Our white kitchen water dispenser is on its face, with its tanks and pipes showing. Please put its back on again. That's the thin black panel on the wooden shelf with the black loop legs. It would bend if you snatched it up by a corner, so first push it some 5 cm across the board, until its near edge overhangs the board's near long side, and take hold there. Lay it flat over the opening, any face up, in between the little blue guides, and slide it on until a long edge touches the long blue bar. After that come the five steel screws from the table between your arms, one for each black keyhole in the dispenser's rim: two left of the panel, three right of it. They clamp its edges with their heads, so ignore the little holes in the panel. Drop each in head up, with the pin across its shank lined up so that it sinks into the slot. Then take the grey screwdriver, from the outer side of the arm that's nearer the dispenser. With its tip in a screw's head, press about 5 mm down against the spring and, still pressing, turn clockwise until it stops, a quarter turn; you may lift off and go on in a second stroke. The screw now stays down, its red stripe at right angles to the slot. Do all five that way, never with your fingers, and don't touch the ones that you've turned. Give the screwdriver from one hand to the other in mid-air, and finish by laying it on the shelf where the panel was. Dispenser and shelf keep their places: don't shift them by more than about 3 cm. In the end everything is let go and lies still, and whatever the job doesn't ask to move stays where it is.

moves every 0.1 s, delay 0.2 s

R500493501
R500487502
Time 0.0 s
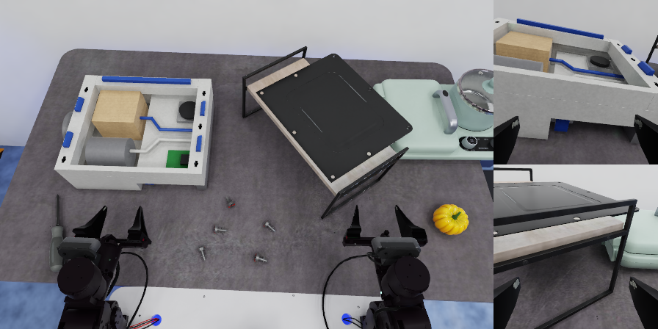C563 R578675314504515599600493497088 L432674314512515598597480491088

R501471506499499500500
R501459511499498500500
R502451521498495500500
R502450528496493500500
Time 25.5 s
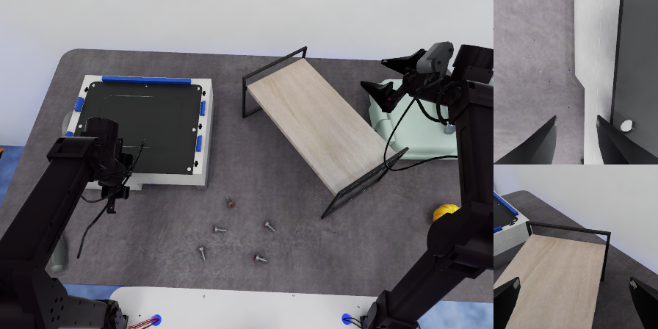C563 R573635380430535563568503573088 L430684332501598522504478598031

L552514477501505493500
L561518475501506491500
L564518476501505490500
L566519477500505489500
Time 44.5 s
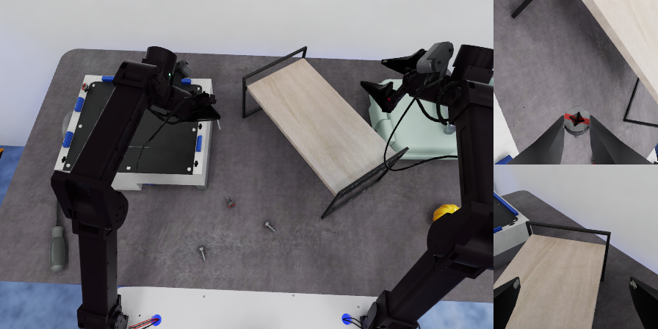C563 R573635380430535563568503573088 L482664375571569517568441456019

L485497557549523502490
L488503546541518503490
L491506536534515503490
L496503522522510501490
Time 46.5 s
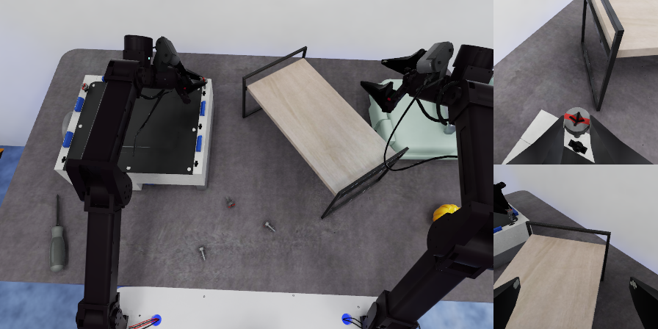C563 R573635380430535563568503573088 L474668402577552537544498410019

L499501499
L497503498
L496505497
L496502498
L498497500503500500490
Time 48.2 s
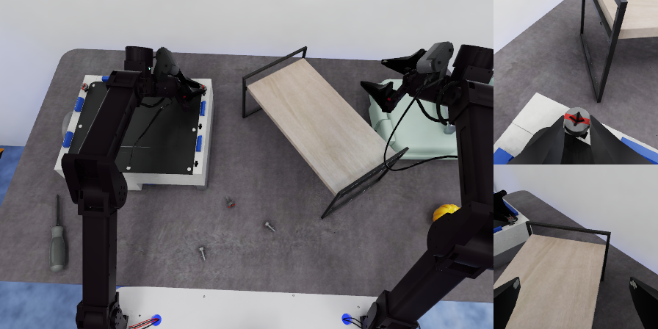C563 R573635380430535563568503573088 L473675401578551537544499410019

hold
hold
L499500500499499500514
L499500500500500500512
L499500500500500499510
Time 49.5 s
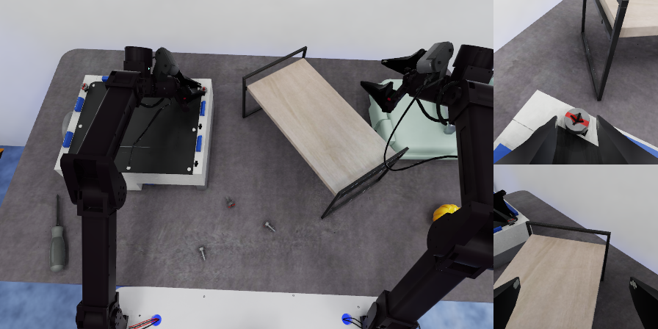C563 R573635380430535563568503573088 L473674401578551537544498410030

L508488478483494498500
L517490462471489498500
L524496451462485499500
L529503442454481500500
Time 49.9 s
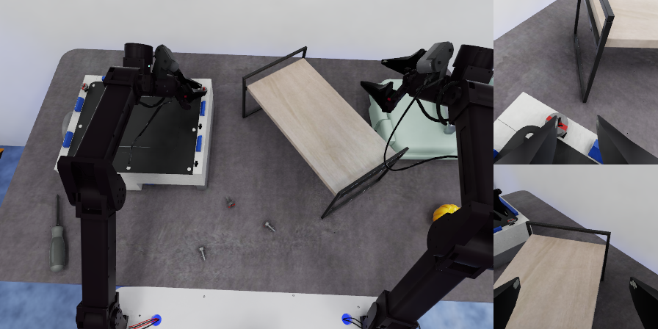C563 R573635380430535563568503573088 L476669394577555532549481415030

L530506439451478502500
L529509437451475506500
L529510437452474509500
L529512437456472513500
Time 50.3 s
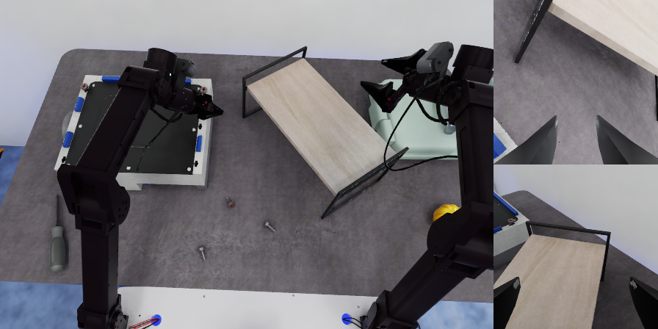C563 R573635380430535563568503573088 L488669371570570513566442452030

L528513438458472515500
L527516439462470519500
L525519440465470521500
L524524441470470524500
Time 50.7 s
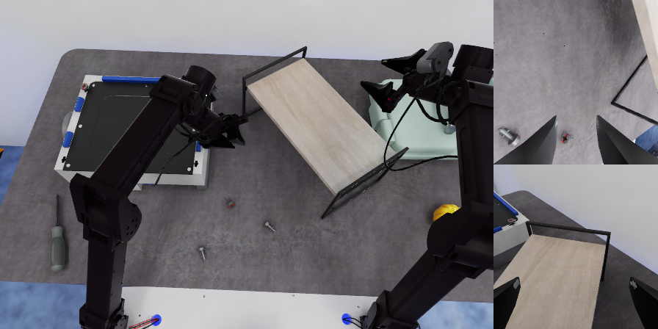C563 R573635380430535563568503573088 L502673347556582493582444507030

L523527444473470525500
L520536450478471524500
L517544455482473524500
L512549467488479521500
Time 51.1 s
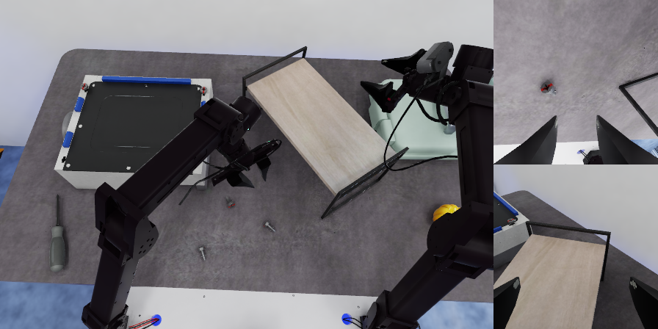C563 R573635380430535563568503573088 L513681324538590479584477549030

L508547477492484516500
L502537489496489511500
L498527496499493508500
L496515500501497505500
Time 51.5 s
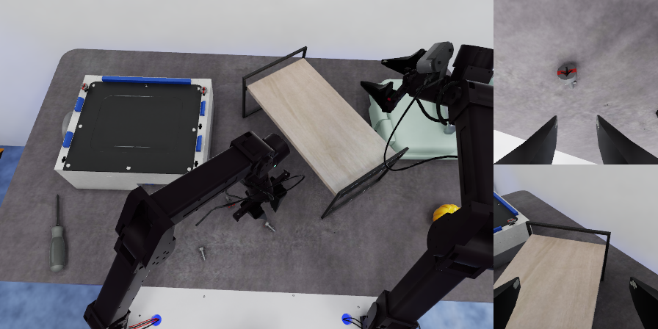C563 R573635380430535563568503573088 L518697313525593472574500567030

L495508501501499504500
L494505501501500503500
L494505501500500504500
L494505501500500504500
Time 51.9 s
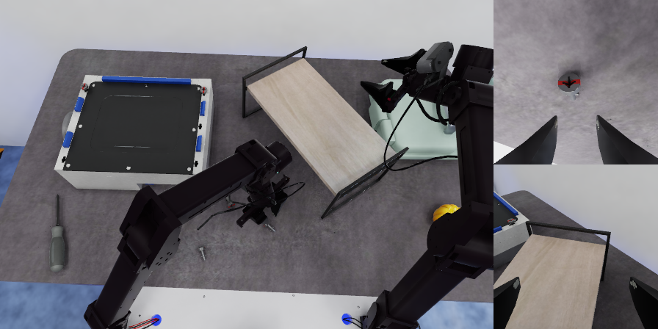C563 R573635380430535563568503573088 L519699313525593473573500569030

L494504501500500504500
L494503500
L496502500
L498501501
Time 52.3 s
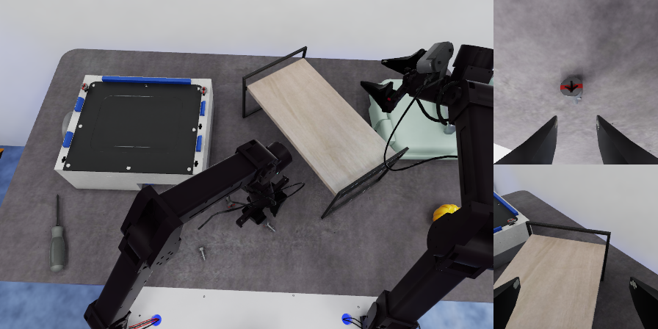C563 R573635380430535563568503573088 L518700313523594473572502569030

hold
hold
hold
hold
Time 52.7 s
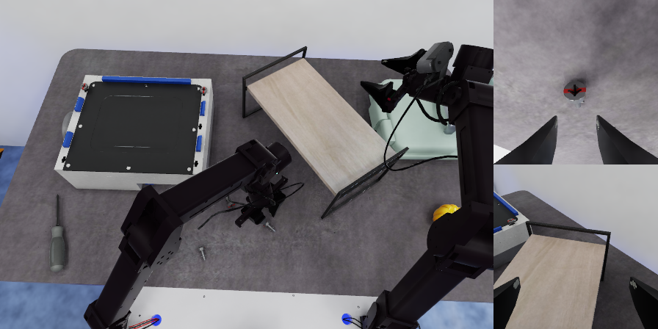C563 R573635380430535563568503573088 L517701313522594473572503569030

hold
L500504500501498500500
L500509499501496500500
L500512499500495499500
L502510500501496498500
L503508501501497498500
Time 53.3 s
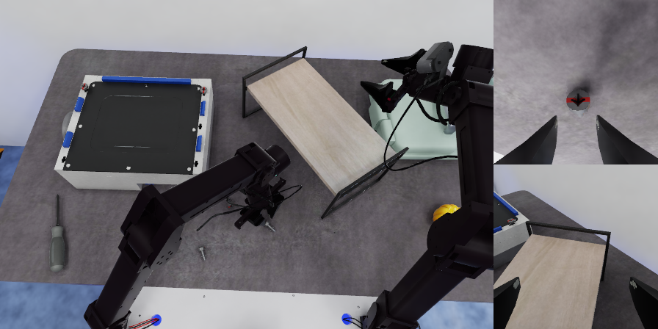C563 R573635380430535563568503573088 L516704313521594474570504571030

L503506501501497499500
L502504500
L501505499
L502506499
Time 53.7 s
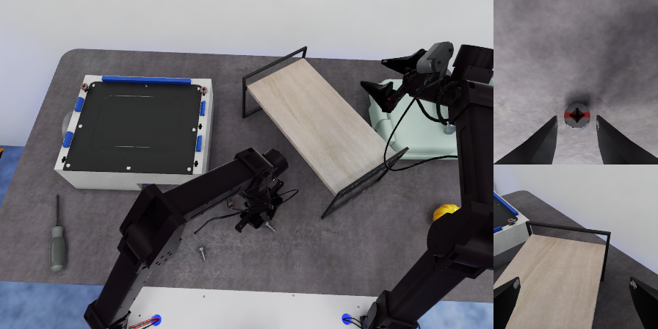C563 R573635380430535563568503573088 L516707313523594475568503574030

L502507500
L502505500
L501503499500499500470
L501501499500499499470
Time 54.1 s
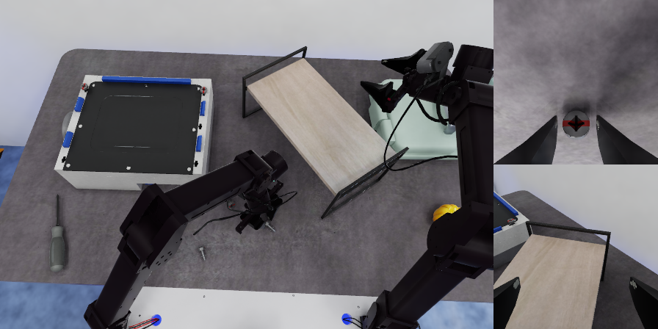C563 R573635380430535563568503573088 L517709313523594476567502574030

L501501499500500499482
L501501499500500500482
L501501499500500500482
hold
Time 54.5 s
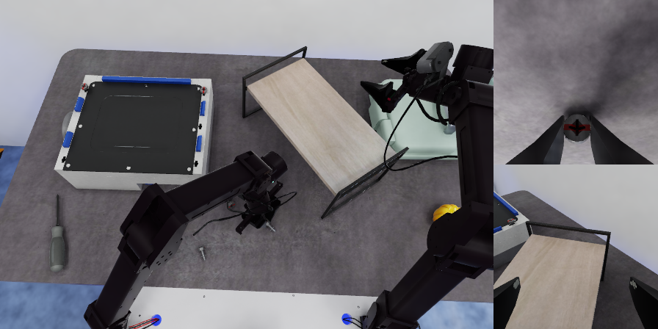C563 R573635380430535563568503573088 L517709313524594476567502574020

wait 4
L497494500
L495488501501500501490
L485475503503498503490
L477463507505496504490
L464455512508494506490
L454454514509492508490
L445457516510491511490
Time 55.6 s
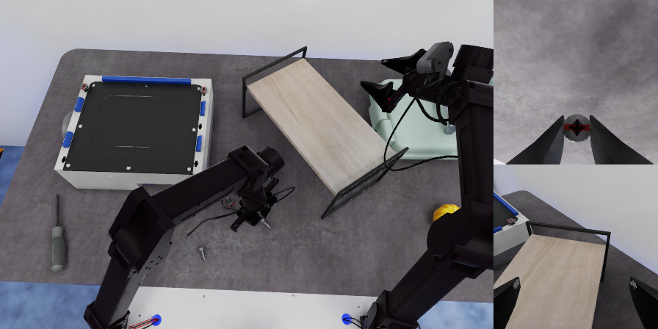C563 R573635380430535563568503573088 L510699315520596482564501577020

L441462516511491512490
L437467516511490514490
L436468517511490515490
L435470517510490515490
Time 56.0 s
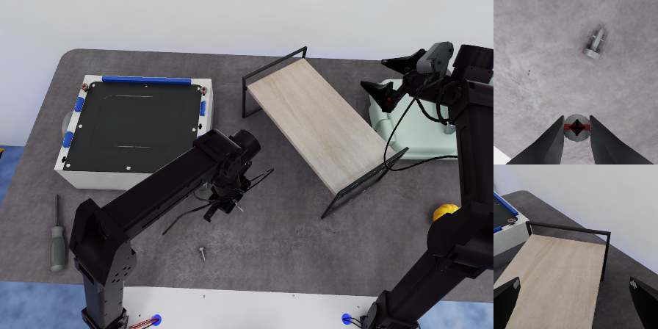C563 R573635380430535563568503573088 L490685321508600497555498583020

L434472517510490516490
L433474516509490517490
L432475516509490517490
L431476516508490518490
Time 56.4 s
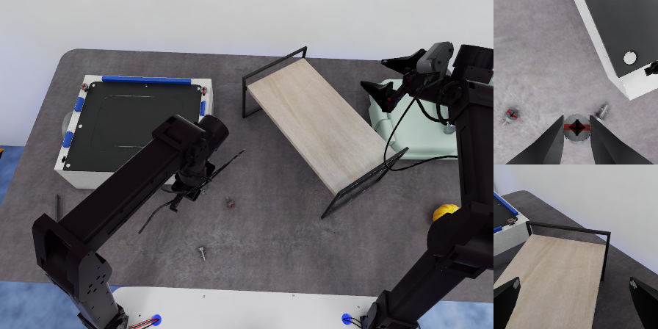C563 R573635380430535563568503573088 L466675328488599509544497590020

L431476517508490518490
L431478516506490519490
L431478516506490519490
L431480516505490520490
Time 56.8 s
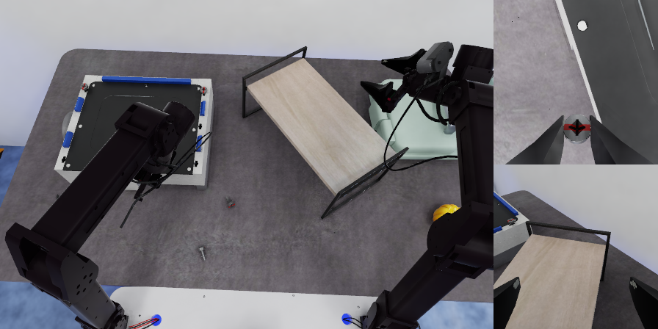C563 R573635380430535563568503573088 L442668334465593515531497595020

L430482516504490520490
L430485516502490521490
L430486517502490521490
L432493517501490520490
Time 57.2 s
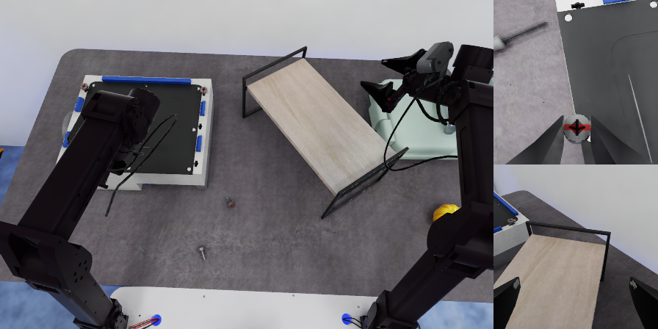C563 R573635380430535563568503573088 L416663340442581512518498598020

L433497516500490520490
L443504514500491517490
L452507512500492515490
L468507508500495510490
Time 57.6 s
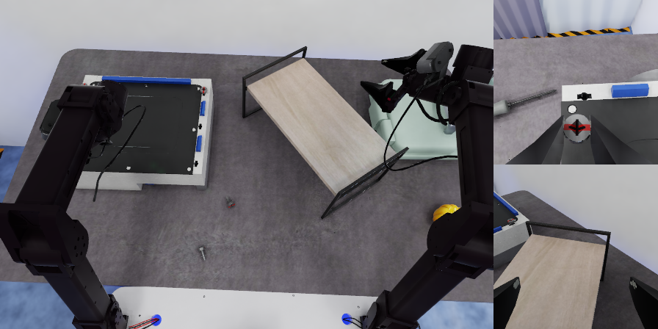C563 R573635380430535563568503573088 L393664346424565502505502600020

L479507505500497507490
L490501502500499504490
L495498501
L496496499
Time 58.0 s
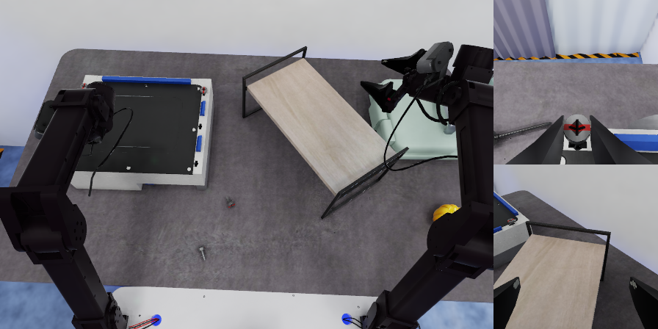C563 R573635380430535563568503573088 L385668348419559499500502600020

L497496499
L497496499
L497495499
L497496499
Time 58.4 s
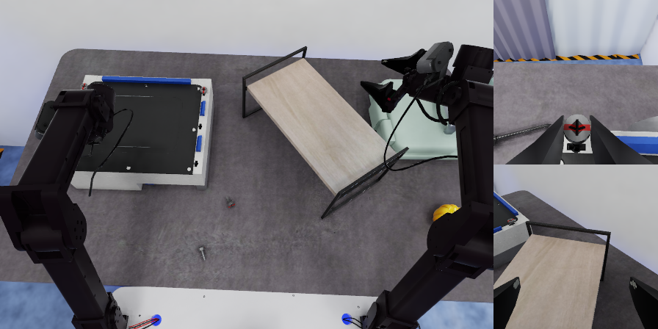C563 R573635380430535563568503573088 L384668348419558499500502600020

L498497500
L499498500
hold
hold
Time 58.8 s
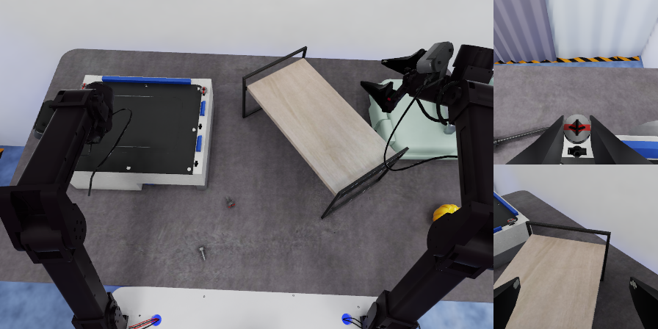C563 R573635380430535563568503573088 L384668348418557498500502600020

hold
L502501500
L504502499
L505505499
L506508499
L504511500
L503512501
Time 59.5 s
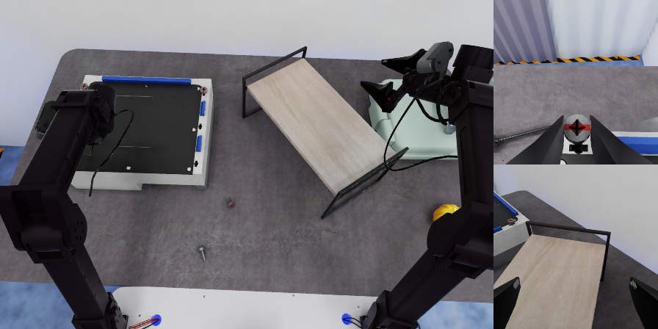C563 R573635380430535563568503573088 L385669347418557498500504600020

L501509501
L501508501
L501509502
L501509501
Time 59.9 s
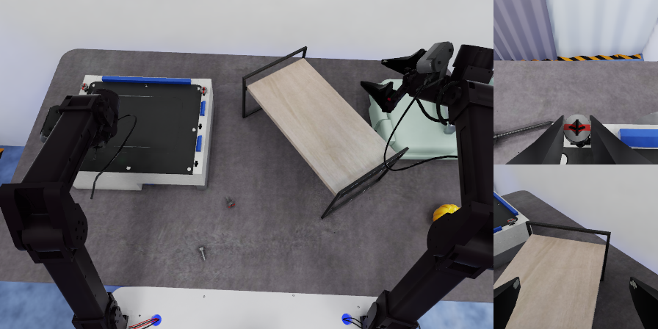C563 R573635380430535563568503573088 L385672347418557498500503600020

L501509501
L501509501
L501510500
L501508500
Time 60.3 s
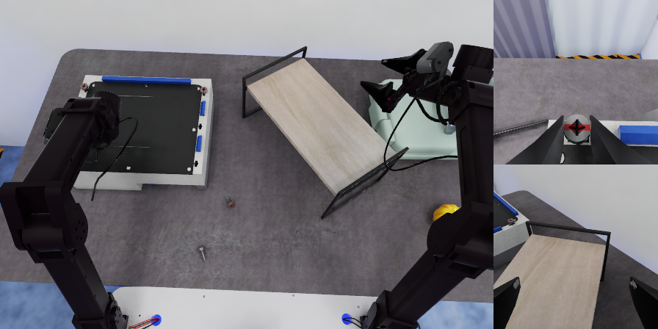C563 R573635380430535563568503573088 L385674348418557499500502600020

L501505500
L501504499
L501503499
L501503500
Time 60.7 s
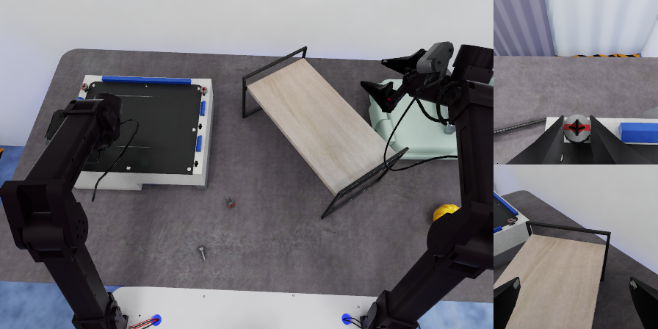C563 R573635380430535563568503573088 L385675348418557499500502600020

L501502500
L501502499
hold
hold
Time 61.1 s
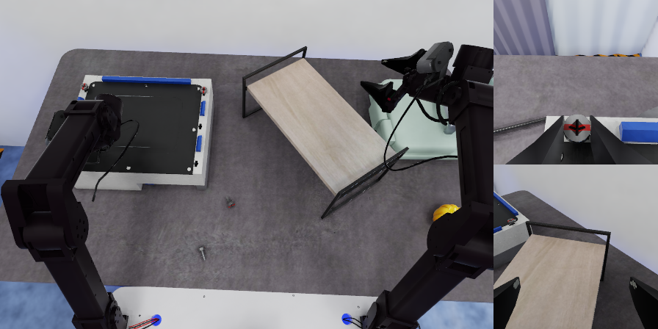C563 R573635380430535563568503573088 L385676348418557499500502600020

hold
hold
L500501500500500499514
L500501500500500499512
L500501500500500499510
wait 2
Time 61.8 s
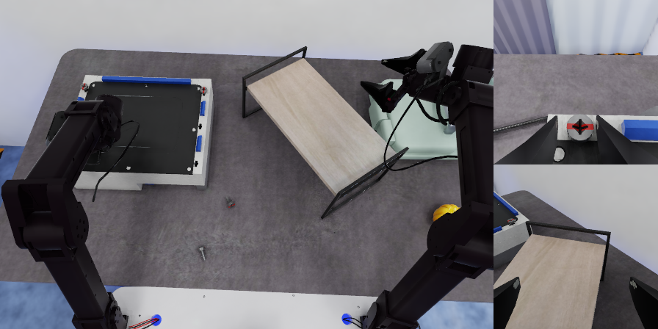C563 R573635380430535563568503573088 L386676347418558498500503600030

hold
L500499501
hold
L501495500
L502492500
L511487495498503497500
L519485491496506494500
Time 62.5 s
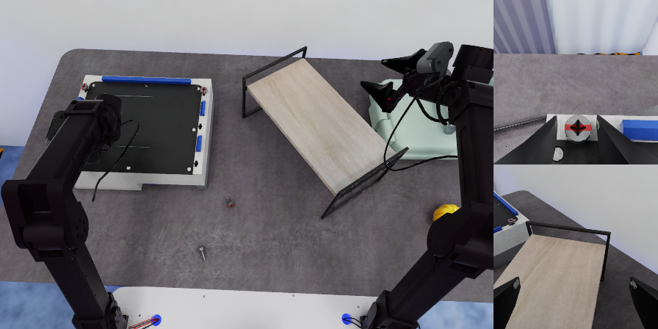C563 R573635380430535563568503573088 L386675348418558498500502600030

L534487482493511488500
L543493476489515484500
L553503469485519480500
L558511466484521478500
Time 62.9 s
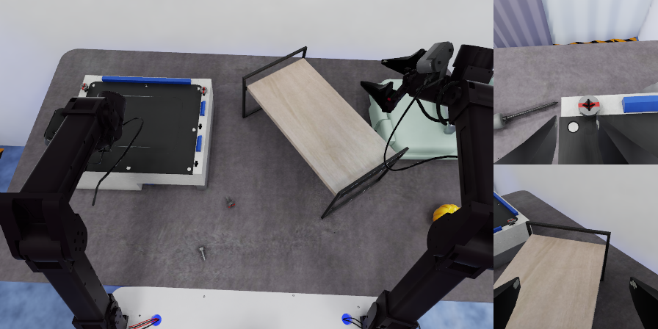C563 R573635380430535563568503573088 L396670342427568504511507599030

L560515464483522477500
L560516464483522477500
L559518463483522477500
L559519463483522478500
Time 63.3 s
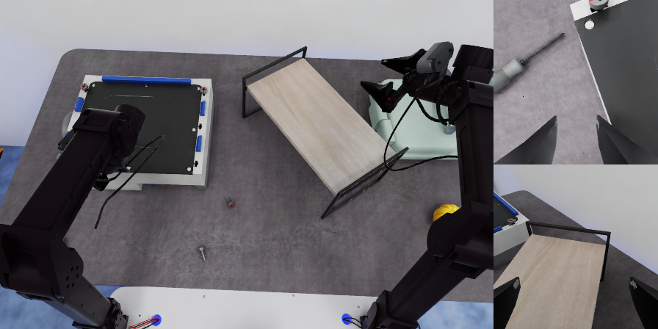C563 R573635380430535563568503573088 L418675330450587505540518590030

L559520464484522478500
L559520464484521479500
L558521464484521479500
L558522465484521479500
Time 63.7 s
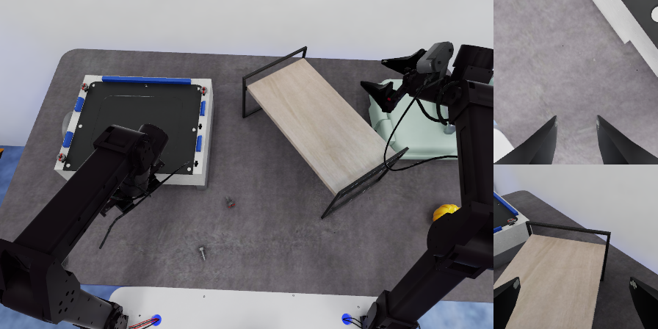C563 R573635380430535563568503573088 L440682316477597495568520571030

L557524466485520479500
L557526467485519479500
L549526471487516482500
L541525476489514485500
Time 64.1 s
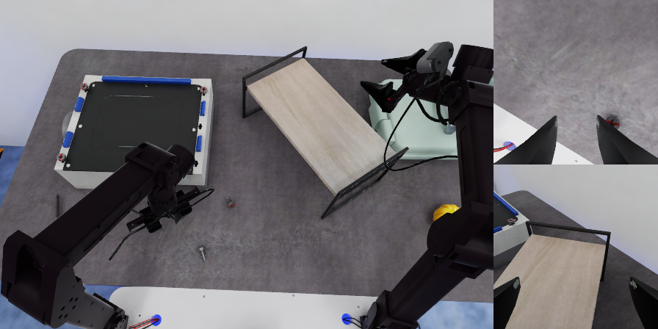C563 R573635380430535563568503573088 L461691303499598478587511548030

L528519484493510489500
L518515490496507493500
L509507495498503496500
L504503497
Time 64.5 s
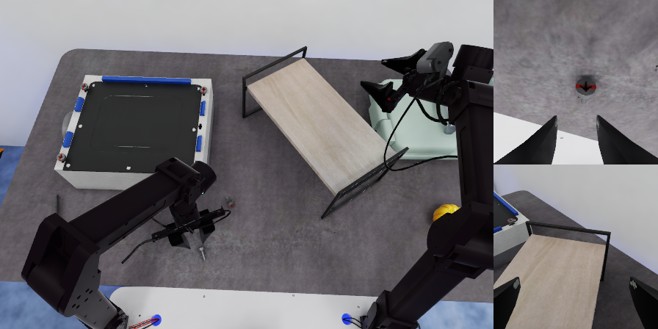C563 R573635380430535563568503573088 L473699297510594468593503536030

hold
hold
hold
L500504500500502500500
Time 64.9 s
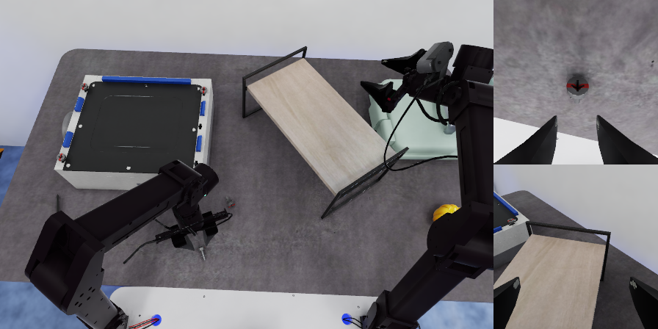C563 R573635380430535563568503573088 L474700296511594467594502535030

L500508501
L500513502500503500500
L500514502
L500513502
L499510502500502500500
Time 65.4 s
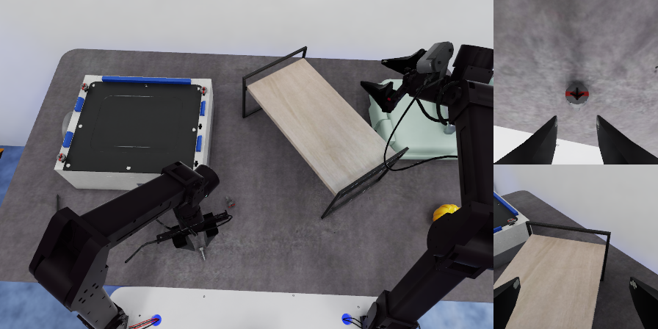C563 R573635380430535563568503573088 L474703296510594466594501533030

L499508502
L499508501
L499508501
L499508500
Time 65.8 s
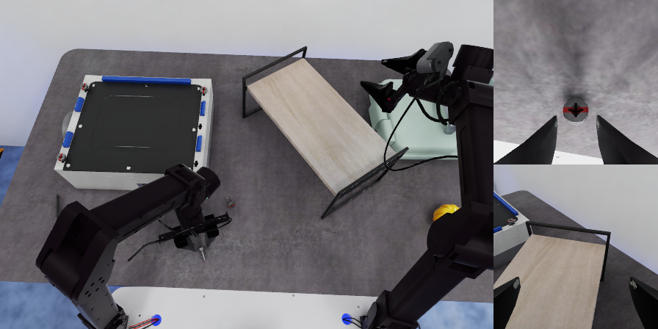C563 R573635380430535563568503573088 L474707297510593466595501531030

L499506501
L499504501501500501470
L499502501501500501470
L499501500500500501482
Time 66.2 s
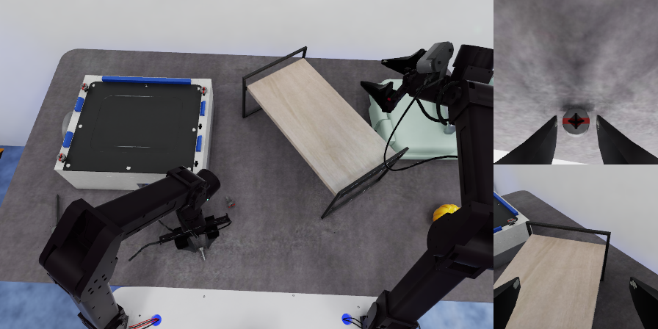C563 R573635380430535563568503573088 L474709297510594466595501531020

L499501500500500501482
L499501500500500501482
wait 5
L500495501501501499490
L500489502501502499490
L502474506501507494490
L506461510501511489490
L510450516504518481490
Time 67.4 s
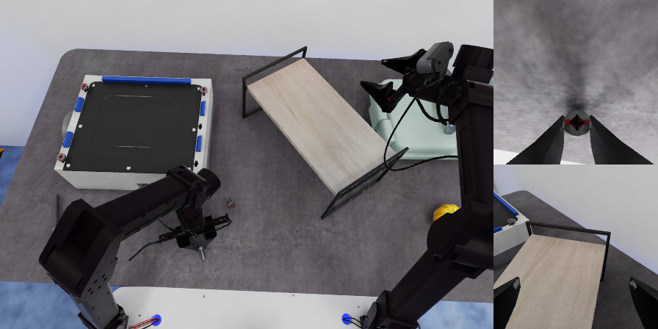C563 R573635380430535563568503573088 L473706298509594467596501528020

L511444520505524475490
L512445526510530470490
L511448530513534467490
L510454532518536466490
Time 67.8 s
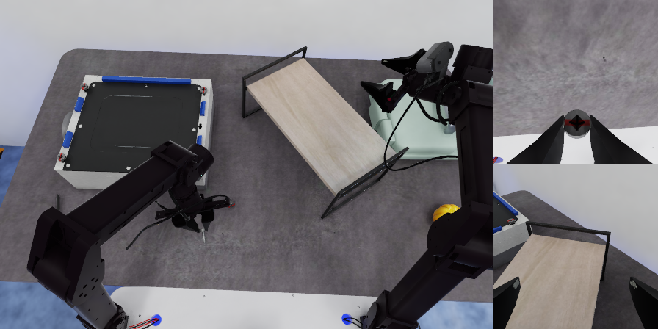C563 R573635380430535563568503573088 L477688308525592471597474502020

L508458534522537466490
L506463535526536467490
L504464536530535467490
L501468535534534469490
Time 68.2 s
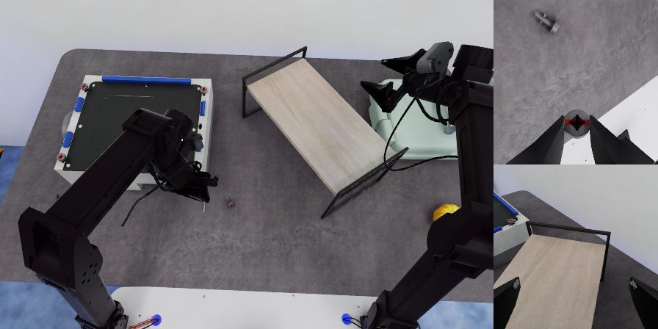C563 R573635380430535563568503573088 L478674322548585477572447454020

L498470535537532470490
L496478534539530473490
L494484533541528474490
L495492528537523478490
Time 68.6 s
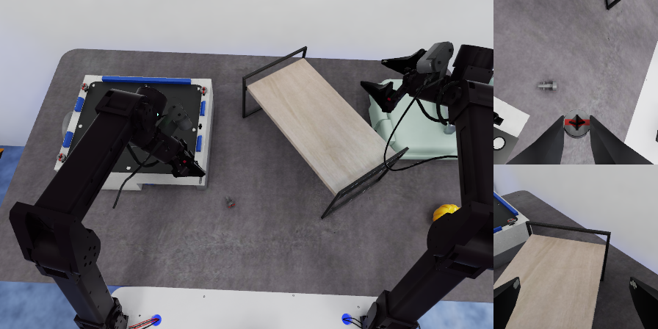C563 R573635380430535563568503573088 L475666335567573488530459414020

L496498523532519481490
L499501515522513487490
L500501509515508490490
L503497504508504492490
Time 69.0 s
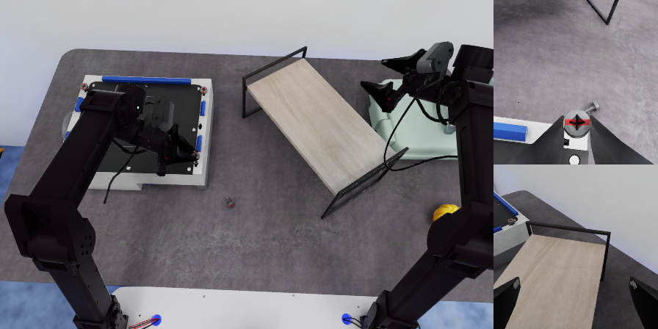C563 R573635380430535563568503573088 L472668344577563497503491400020

L503493502504502494490
L504491501502501494490
L504491500502501495490
L504491500501501495490
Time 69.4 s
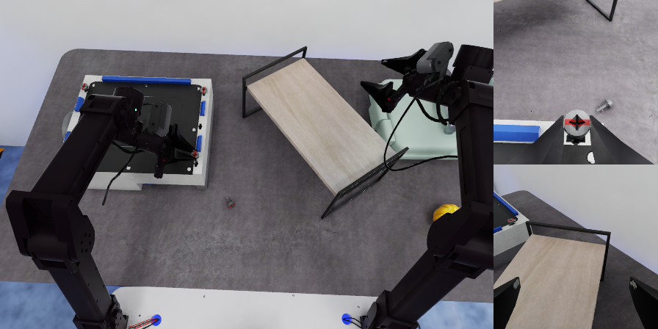C563 R573635380430535563568503573088 L472669345579562498500497400020

L504491500501501495490
L503492500501500496490
L501495500
L500497500
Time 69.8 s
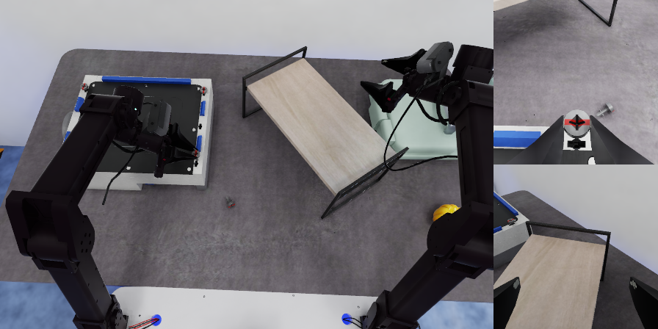C563 R573635380430535563568503573088 L473668345581559498499498400020

hold
hold
hold
hold
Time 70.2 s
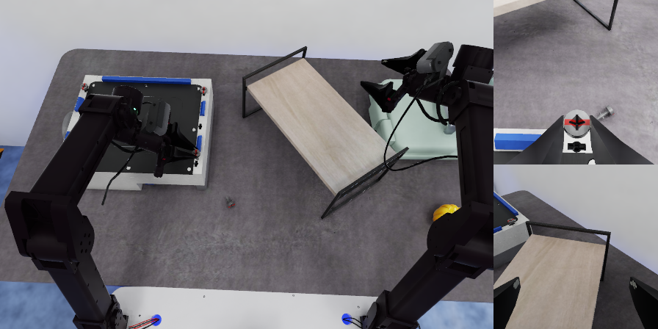C563 R573635380430535563568503573088 L473667345581558498499498400020

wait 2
L498501500
L497502500
L495505500
L495508500
L496510500
L499511501
L500509501
